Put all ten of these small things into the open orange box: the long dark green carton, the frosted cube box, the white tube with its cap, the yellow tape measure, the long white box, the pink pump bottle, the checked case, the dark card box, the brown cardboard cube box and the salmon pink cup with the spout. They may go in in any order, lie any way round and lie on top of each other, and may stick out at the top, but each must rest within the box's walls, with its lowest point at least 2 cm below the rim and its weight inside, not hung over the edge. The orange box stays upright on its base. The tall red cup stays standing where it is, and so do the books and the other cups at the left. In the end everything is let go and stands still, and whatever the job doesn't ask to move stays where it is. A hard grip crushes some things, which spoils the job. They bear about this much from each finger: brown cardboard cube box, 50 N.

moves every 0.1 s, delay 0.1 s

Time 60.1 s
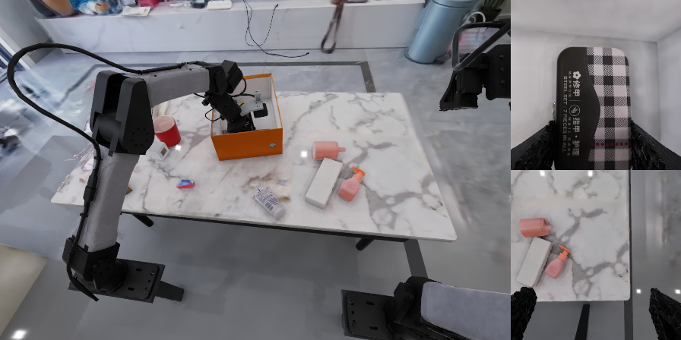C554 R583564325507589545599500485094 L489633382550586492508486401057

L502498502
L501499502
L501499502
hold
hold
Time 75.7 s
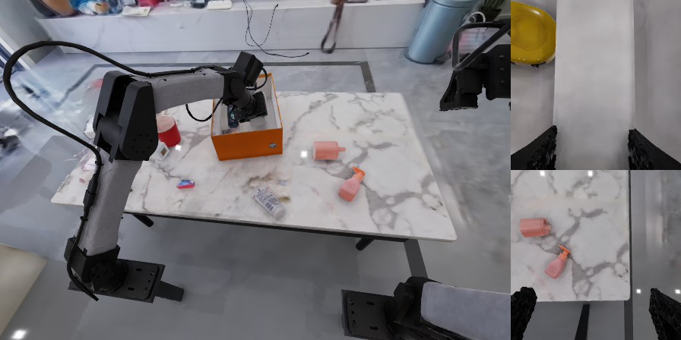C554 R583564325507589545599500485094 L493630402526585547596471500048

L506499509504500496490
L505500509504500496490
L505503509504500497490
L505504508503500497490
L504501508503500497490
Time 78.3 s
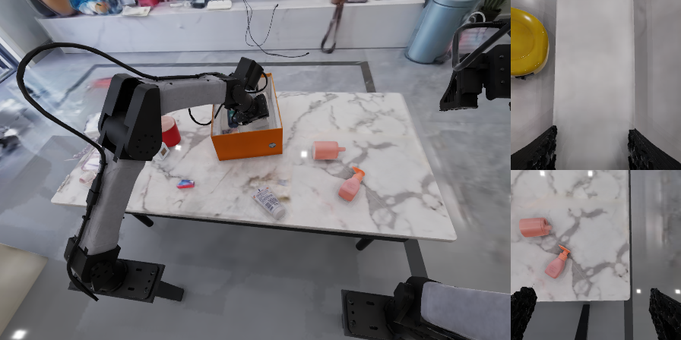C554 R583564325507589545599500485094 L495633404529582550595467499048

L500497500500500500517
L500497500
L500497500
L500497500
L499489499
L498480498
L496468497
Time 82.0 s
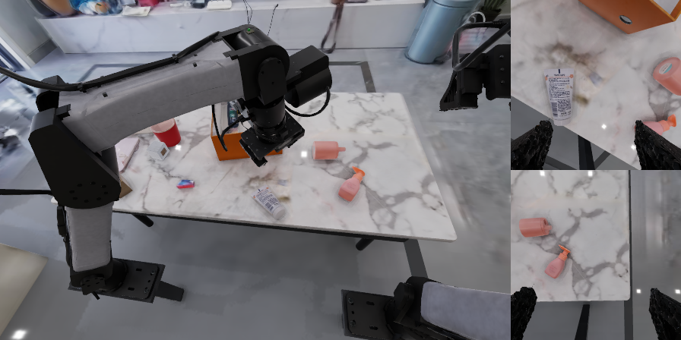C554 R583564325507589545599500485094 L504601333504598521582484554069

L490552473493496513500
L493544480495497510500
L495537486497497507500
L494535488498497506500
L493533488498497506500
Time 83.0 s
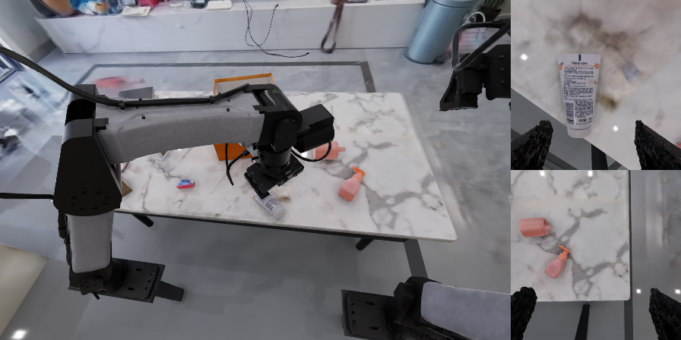C554 R583564325507589545599500485094 L502619325496599516582494557069

L491521490498499506500
L491520490498499506500
L492517490498499506500
L491515491498499506500
L490514491498498506500
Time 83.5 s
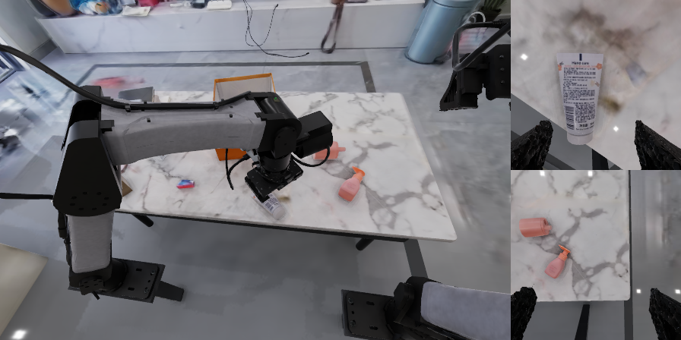C554 R583564325507589545599500485094 L502621324496599516582494557069

L490514491498498507500
L489514491498498507500
L489514491498499507500
L489513492498499507500
L491511495499499506500
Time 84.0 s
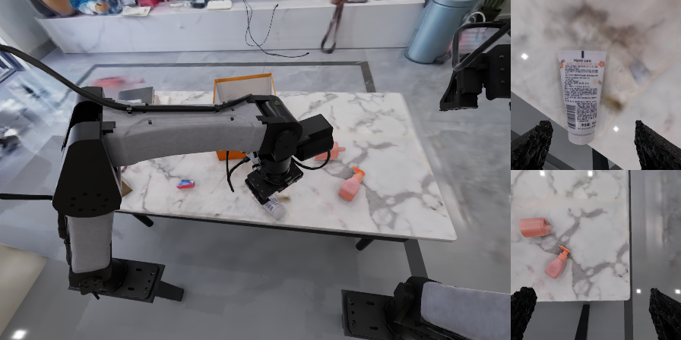C554 R583564325507589545599500485094 L502623323495599515582495558070

L492507497499499505500
L493504498499500504500
L494501499
L495500500
L497500500
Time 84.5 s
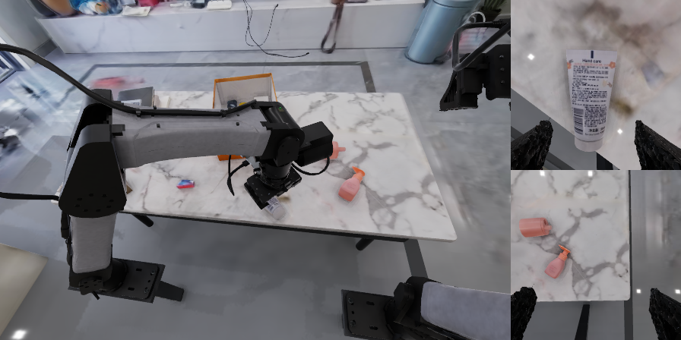C554 R583564325507589545599500485094 L501625322492599514581499558070

hold
hold
hold
hold
L499508500
L498515499501502500500
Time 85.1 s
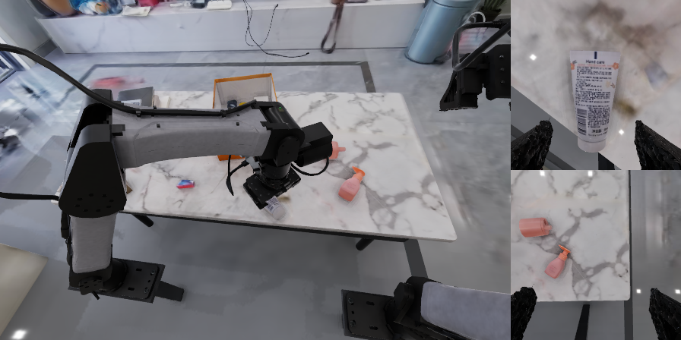C554 R583564325507589545599500485094 L500625321490599513581500558070

L500513500
L507512503502502496500
L512510506503502494500
L512512506503503495500
L512509506503503495500
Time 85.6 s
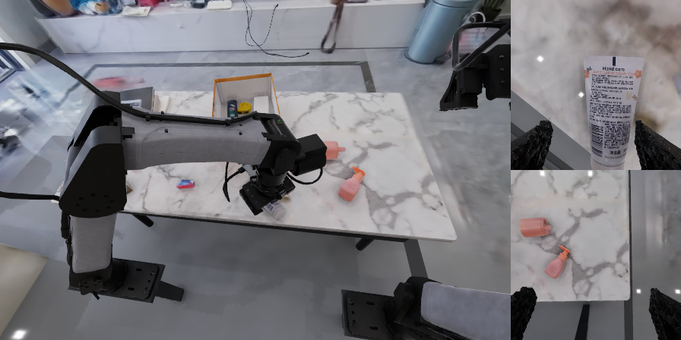C554 R583564325507589545599500485094 L496631320486598512581504558070

L512508506503503495500
L511507506502503495500
L511508506502502495500
L511508506502502495500
L510508506502502496500
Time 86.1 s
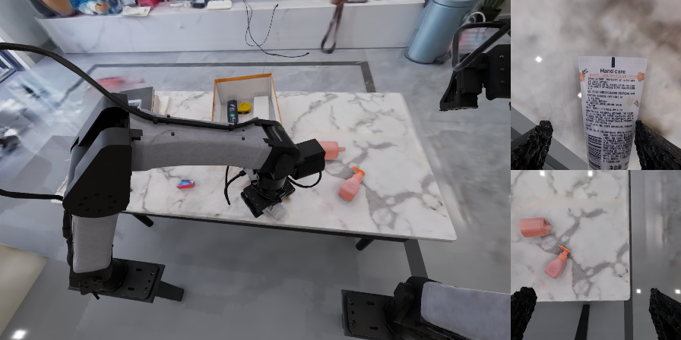C554 R583564325507589545599500485094 L497634320487598512582504558070

L510505506502502496500
L510503505502502496500
L509501505502502496500
L509500505502502496500
L509500506502502496500
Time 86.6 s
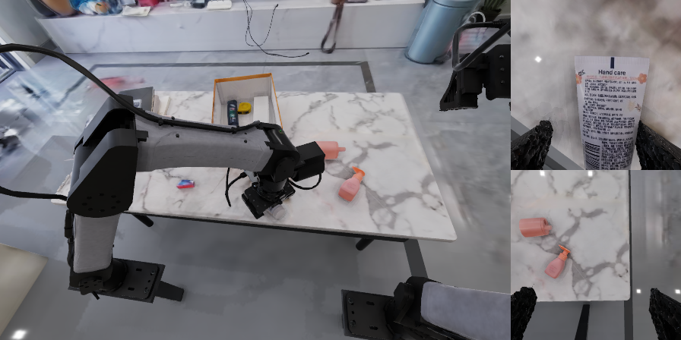C554 R583564325507589545599500485094 L497636320487598512582503558070

L509500506502502496500
L507500505502502496500
L505500503501501497500
L503499502
L503497501
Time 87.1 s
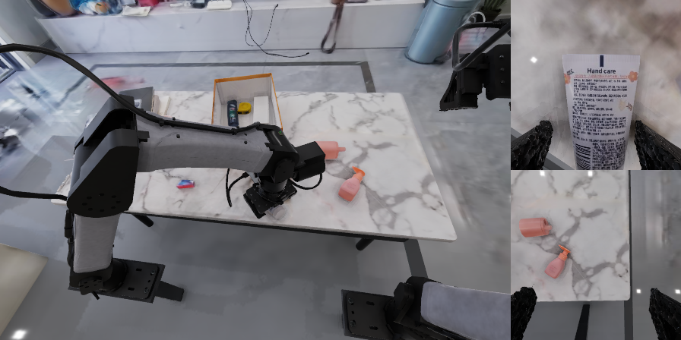C554 R583564325507589545599500485094 L499637321490599513583501556070

L502497500
L501497500
L501497501
L501497500
L501497500
L501497500
L501498500
L501498500
L501498500500500500460
L501498500500500500460
L501498500500500500460
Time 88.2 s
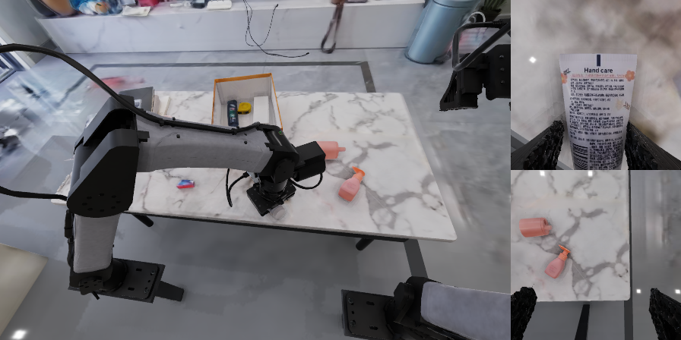C554 R583564325507589545599500485094 L499637321491599514583500556045

L501498500500500500461
L501498500500500500461
L500499500500500500463
L500499500500500500463
L500499500500500500463
L500491502
L500482504
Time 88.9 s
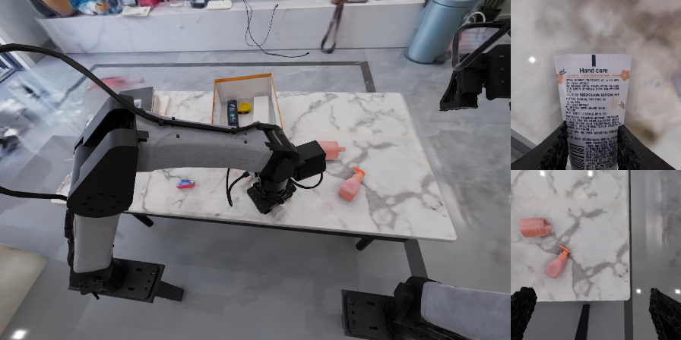C554 R583564325507589545599500485094 L499636321491599514583500556037

L498471507
L495464509
L490459513499502502490
L487455515499504503490
L484453516500506501490
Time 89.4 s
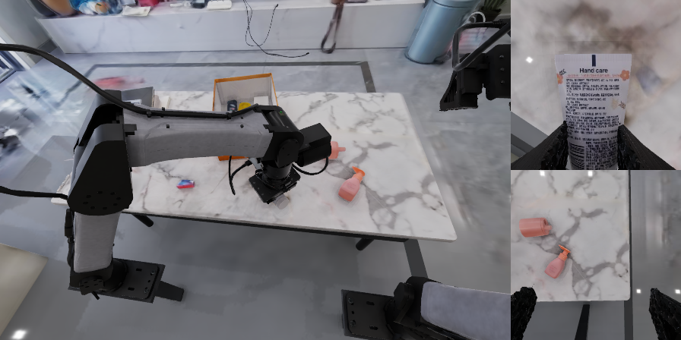C554 R583564325507589545599500485094 L502627325493599515583498555037

L483453516501508500490
L481453517503509498490
L484452520505510495490
L484453523507511494490
L485453525508512493490
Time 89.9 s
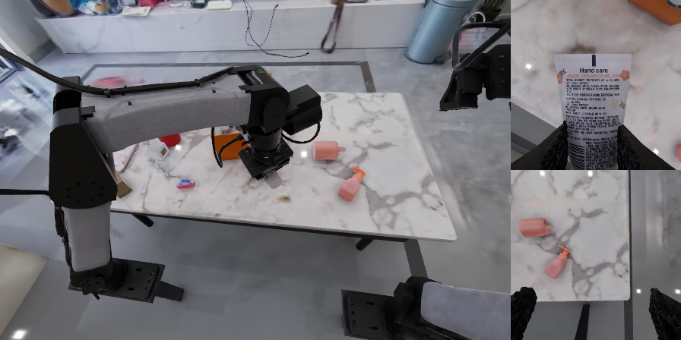C554 R583564325507589545599500485094 L498612332497598517587494548037

L485456528509513494490
L486458530510513495490
L486460532510513497490
L486460533510513498490
L484462534509513500490
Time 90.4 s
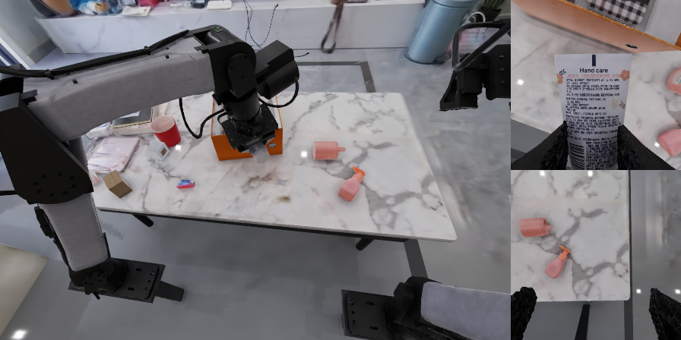C554 R583564325507589545599500485094 L493599343506597525592485535037

L481464534508513502490
L479469535507513504490
L478476536506513506490
L478489537504512508490
L479501538503512509490
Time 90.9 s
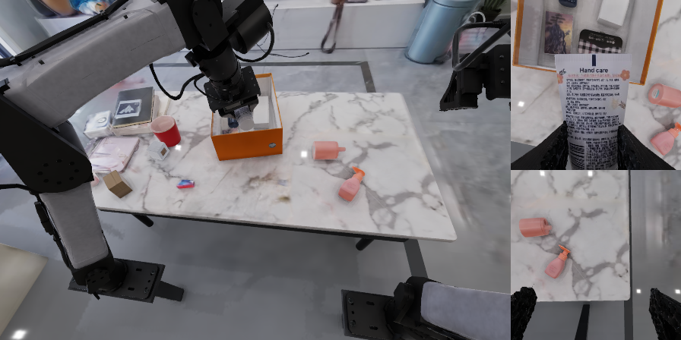C554 R583564325507589545599500485094 L486585357510594533596482522037

L480513539502511510490
L481516539502510509490
L484520538503509507490
L486524537503507505490
L490532534501505504490
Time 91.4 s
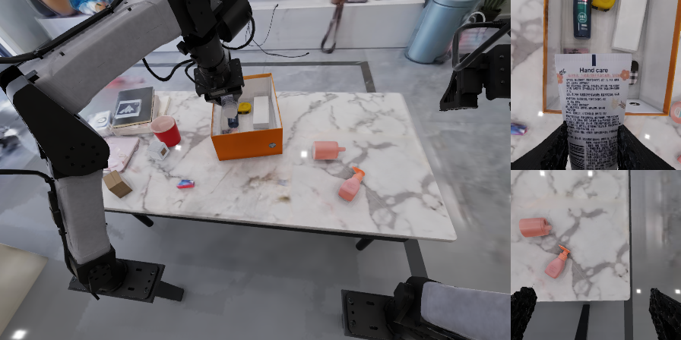C554 R583564325507589545599500485094 L476588370504594533599491512037

L495542532499504505490
L500550526495503506490
L502554521493502507490
L503553515491502507490
L504547512491501506490
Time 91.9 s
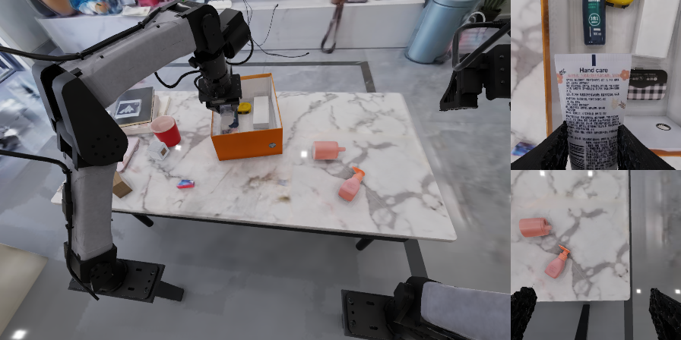C554 R583564325507589545599500485094 L473603377496596526600501509037

L503542508493501504490
L501539503493500503490
L500533501494500503490
L500534501496500502490
L501534501497500501490
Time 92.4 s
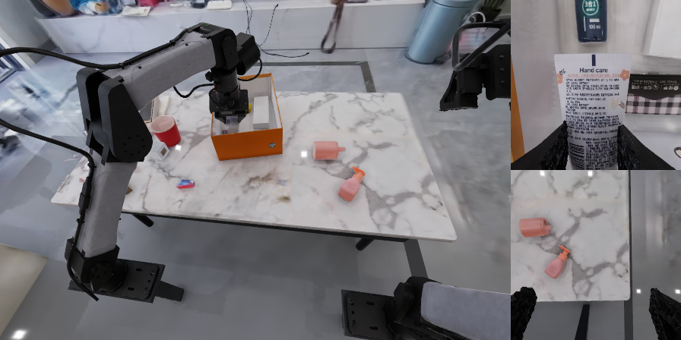C554 R583564325507589545599500485094 L474615379491598519599507508037

L501532502
L503526505
L504519506
L504518506
L503519505
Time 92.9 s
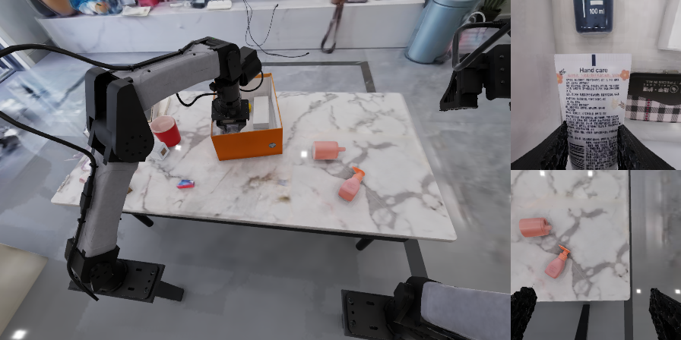C554 R583564325507589545599500485094 L473621378489598517599510507037

L503521504
L502522503
L502521503
L502518503
L503515504
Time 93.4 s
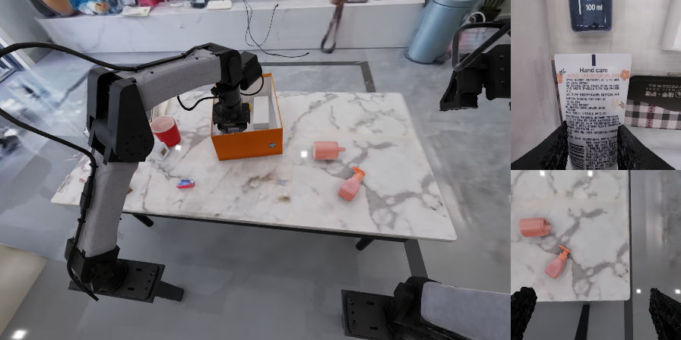C554 R583564325507589545599500485094 L473625378489598517599509507037

L502513504
L502513503
L502513502
L502513502
L501512502
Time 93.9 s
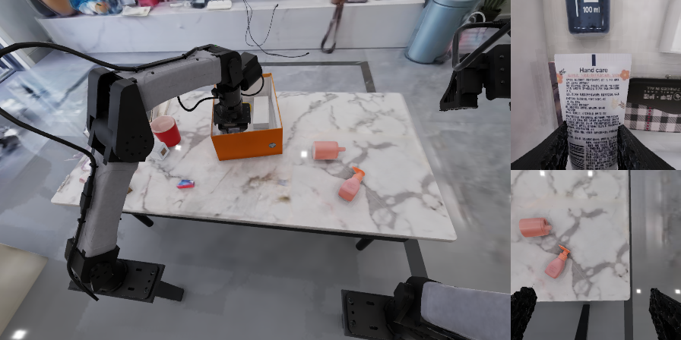C554 R583564325507589545599500485094 L474625379490598518599509507037

L501510501
L500507500
L500504500
L500501500
hold
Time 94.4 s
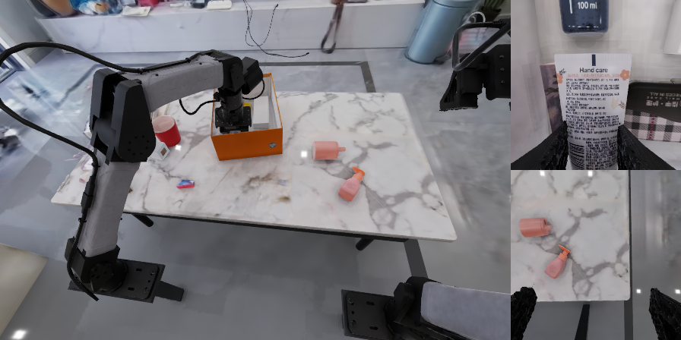C554 R583564325507589545599500485094 L474628379490598517599509508037

hold
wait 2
L500498500500500500514
L500498500500500500513
L500498501500500499512
L501498501
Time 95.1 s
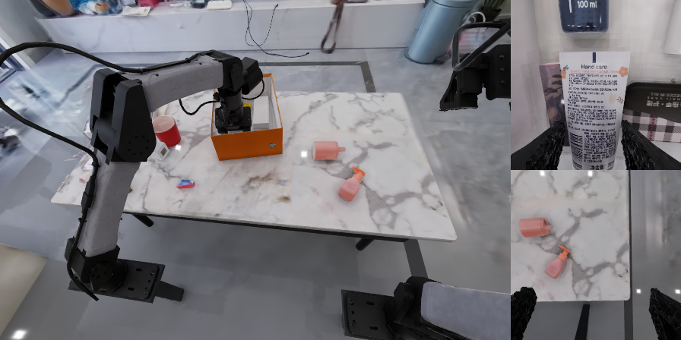C554 R583564325507589545599500485094 L474628379490598517599509508049

L501498501
L501498501
L502490499
L503481497
L504469495
L502462489
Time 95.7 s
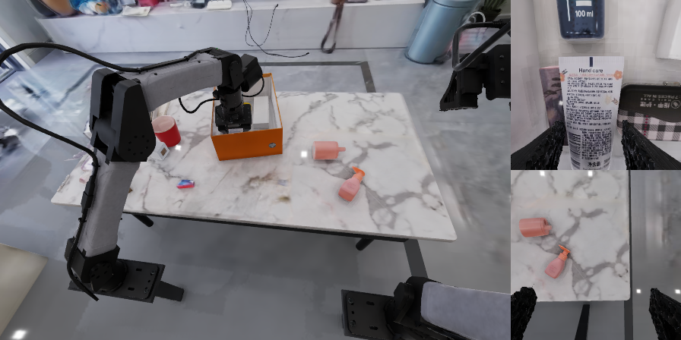C554 R583564325507589545599500485094 L475626380492598518599506508049

L501458484500498502500
L498457480500495503500
L498455477502493503500
L496451477505490502500
L487451475508488502500
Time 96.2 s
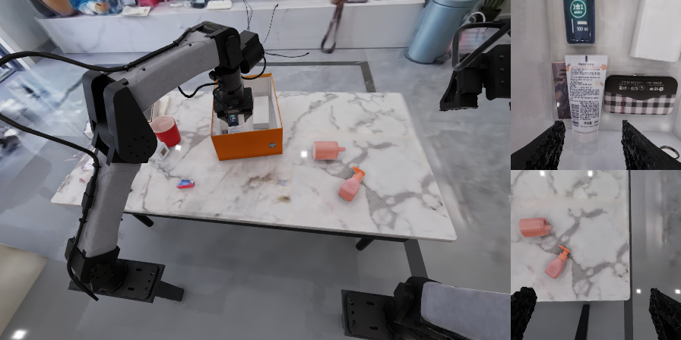C554 R583564325507589545599500485094 L478613379494598521599504510049

L480445475512486501500
L471442474515485500500
L468446476517484500500
L465458479518484500500
L465467482519483500500
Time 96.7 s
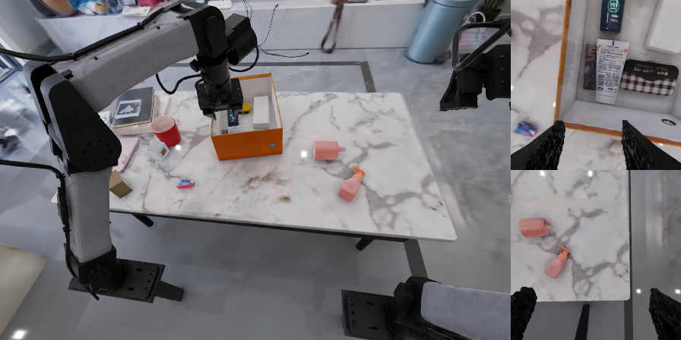C554 R583564325507589545599500485094 L470598369489595528597505523049

L463474483519483500500
L463475484520483500500
L462478485521483501500
L461480485521483501500
L460485485520483502500
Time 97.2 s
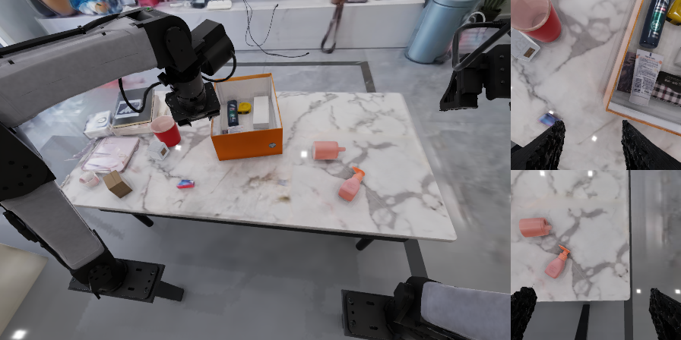C554 R583564325507589545599500485094 L456594360480590539592503539049

L458487485520483503500
L458490486519484503500
L458492485519484504500
L457494486518485504525
L456496486517486504525
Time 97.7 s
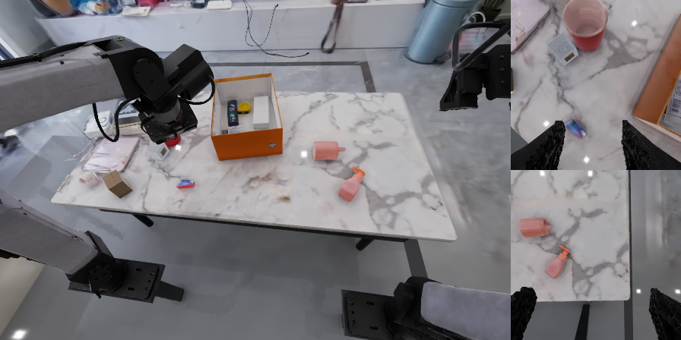C554 R583564325507589545599500485094 L441595352468582547584502554055

L456498487516487504513
L456499487515488505500
L455501489514489504500
L455503489512490504500
L456504489510492503500
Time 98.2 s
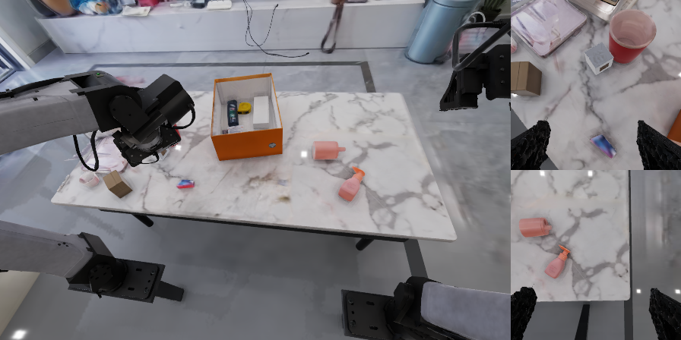C554 R583564325507589545599500485094 L426599345458576550578501563073

L458506490509495503500
L459508490507498503500
L460510490505500503500
L462512492505501503500
L464514493504502503500
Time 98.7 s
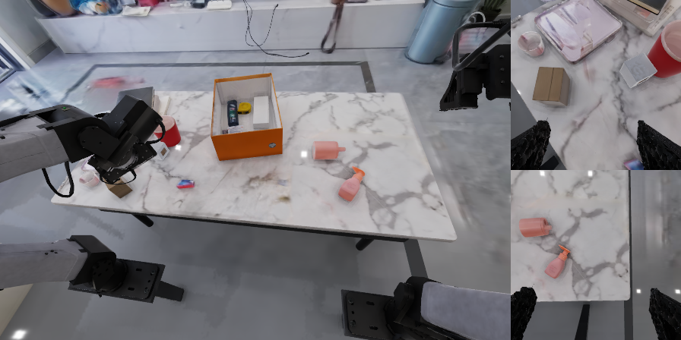C554 R583564325507589545599500485094 L409605339453573549572500569073

L468517495503503502500
L474515498503504501500
L482511501504504501500
L487509503504505500500
L489507504505504500500
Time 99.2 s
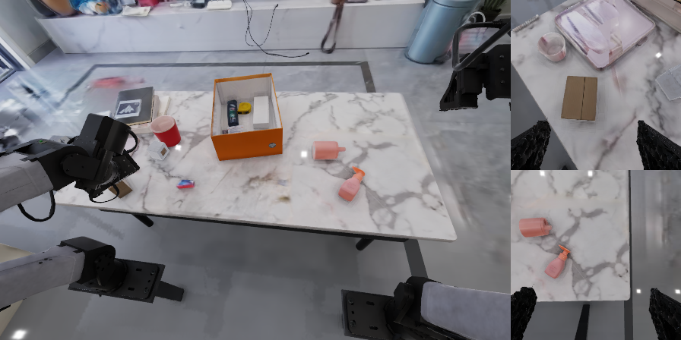C554 R583564325507589545599500485094 L396613336451573548572502570073

L489506504505503500500
L492504504505503500500
L496501504505503500500
L497501504505502500500
L496501504505502500500
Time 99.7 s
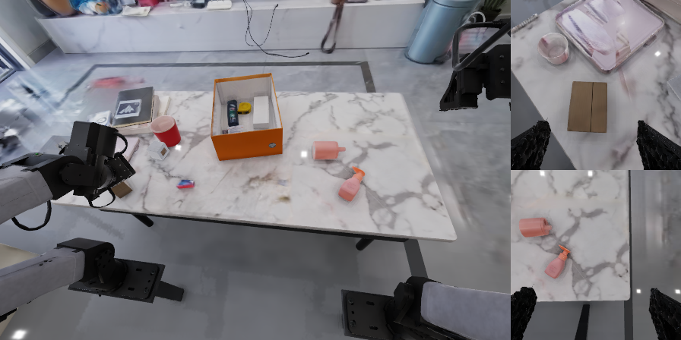C554 R583564325507589545599500485094 L392617336453573549573502568073

L494503503505501501500
L494503503505501501500
L495502503505501500500
L497499504505501500500
L499497503505501500500
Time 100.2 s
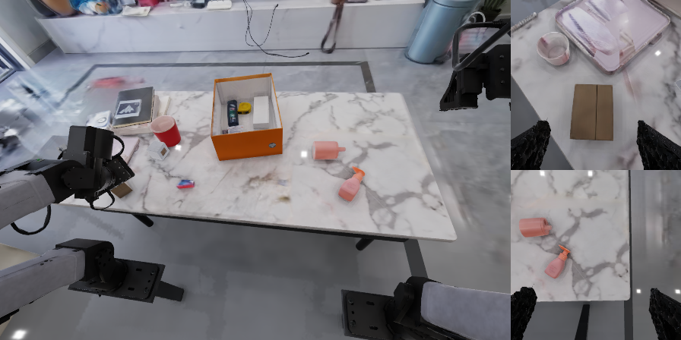C554 R583564325507589545599500485094 L390619336453573549574502568073

L500497503505501500500
L500497502505500500500
L499497501505500500500
L499497501504499500500
L499497501504499500500
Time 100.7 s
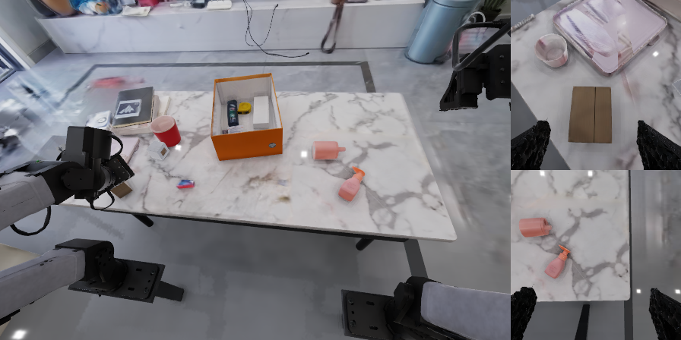C554 R583564325507589545599500485094 L390619337454572551574501567073

L499498501
hold
hold
hold
hold
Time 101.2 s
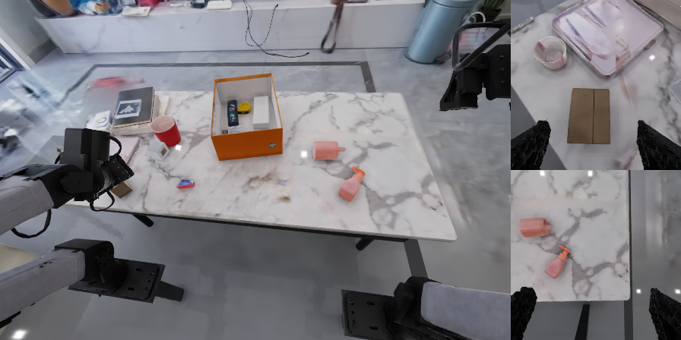C554 R583564325507589545599500485094 L390618337454571553574499567073

hold
L495506502497500498500
L492511505494501495500
L494512505493502495500
L501513507494505495500
L505511510495507495500
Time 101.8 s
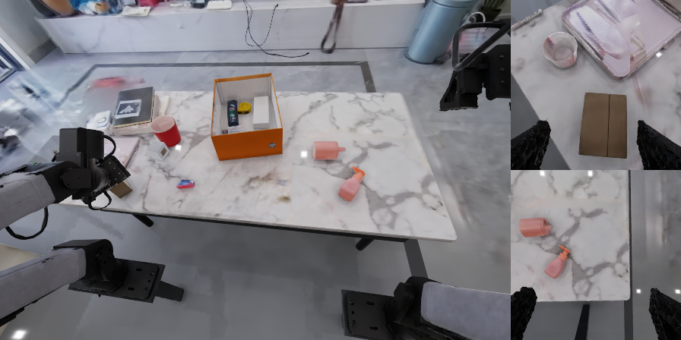C554 R583564325507589545599500485094 L386622336454575548572500570073

L503509511497506495500
L503508509497505496500
L504506509499505497500
L504506509499504498500
L503508507499504498500
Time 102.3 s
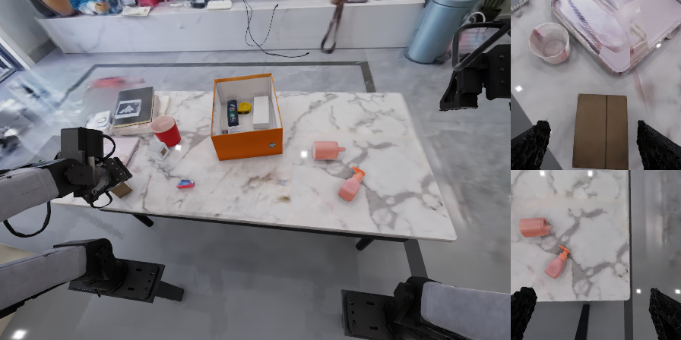C554 R583564325507589545599500485094 L386625338457578546573500568073

L502510505499503498500
L502510504499503498500
L503509503499503499500
L504506503498503499500
L504505502498503499500
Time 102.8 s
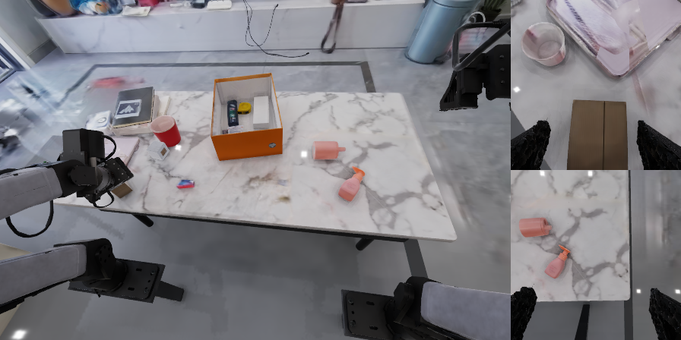C554 R583564325507589545599500485094 L386627339458578547574499568073

L504504502498503499500
L504504502498503499500
L504504502498503499500
L504503501499503499500
L503501501
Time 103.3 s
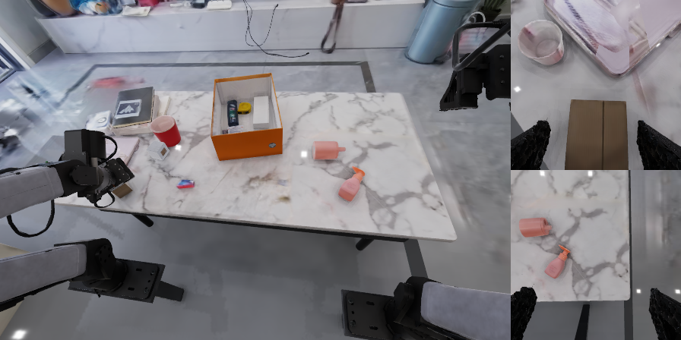C554 R583564325507589545599500485094 L386628339458578546574500567073

L502500501
hold
hold
hold
hold
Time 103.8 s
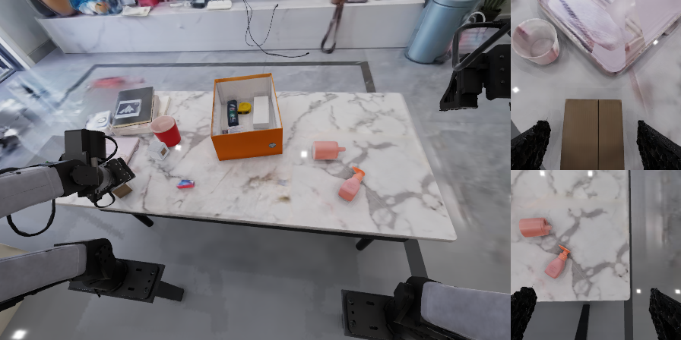C554 R583564325507589545599500485094 L386628340460579547575499566073

hold
L500499500
L500499500500500500494
L500499500500500500494
L499499500500500500489
L500499500500500500489
L500499500500500500489
L500499500500500500489
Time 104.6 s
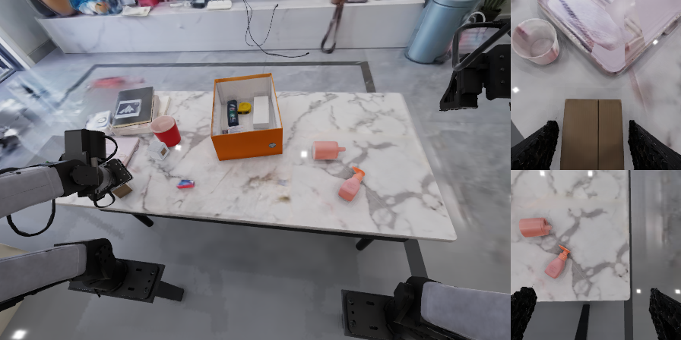C554 R583564325507589545599500485094 L386628340460579547575499566058

L500499500500500500489
L500499500500500500489
L500499500500500500489
L500499500500500500489
L500499500500500500489
